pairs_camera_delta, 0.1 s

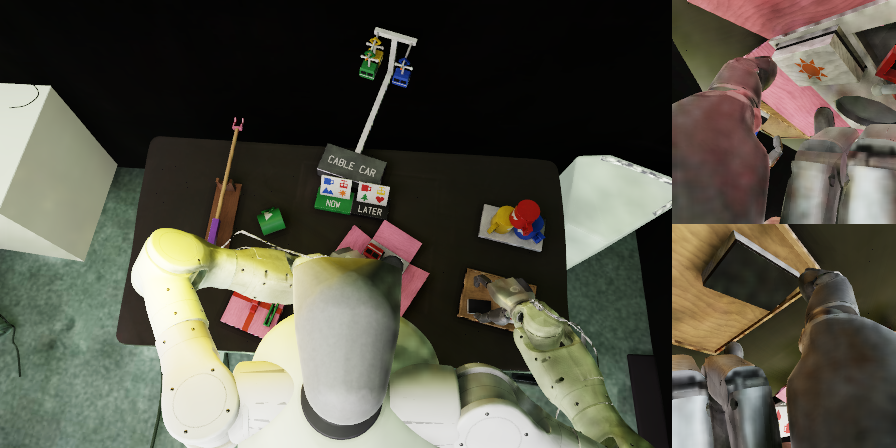R 368 196 1275, -28 30 91, -13 93 -34, 66, tips -40 -58 204, -37 -134 204, -15 -76 100, 4 -80 92, 22 -87 79. L 94 161 1280, 43 57 70, 54 -78 31, 45, tips -38 78 197, -36 132 197, -12 79 98, 5 80 91, 25 86 80. Camera 1310, -1 -34 -94

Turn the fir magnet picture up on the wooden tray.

R: position x=+5 y=+10 z=-3 rotation rx=-0.2 ry=+1.2 rz=-1.0 grip=+3 thumb thumb_x=+0 thumb_y=+0 thumb_z=+0 index index_x=+0 index_y=+0 index_z=+0 | L: position x=+0 y=+0 z=+0 rotation rx=+0.0 ry=+0.0 rz=+0.1 grip=+2 thumb thumb_x=+0 thumb_y=+0 thumb_z=+0 index index_x=+0 index_y=+0 index_z=+0
